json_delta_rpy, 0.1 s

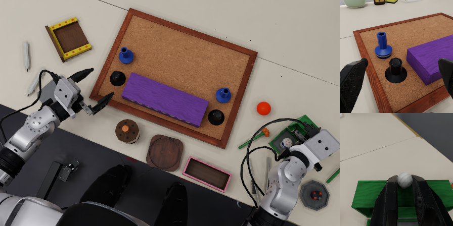R 396 -344 96, 83 -42 -37, -45 -89 0, 16. L 313 213 92, 88 -42 -22, -43 -90 2, 80. Camera 147 -46 849, 21 8 -97, 37 -93 0

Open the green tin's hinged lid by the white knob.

{"right": {"position": {"x": 2.4, "y": -1.1, "z": -1.3}, "grip": 0.11}, "left": {"grip": 1.00}}
